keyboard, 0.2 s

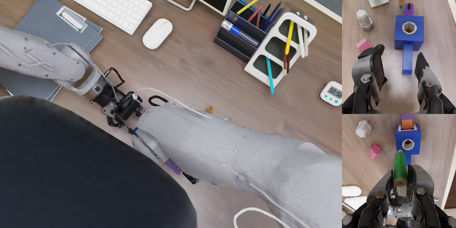R -23 804 68, -3 100 2, -70 -1 -71, 19. L -93 882 125, 67 51 -54, -62 -1 -78, 41. Camera 967, 0 98 18, 100 0 0

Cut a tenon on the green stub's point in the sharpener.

R> a8 f9 q1 l1 x19 L> a7 f7 e1 l1
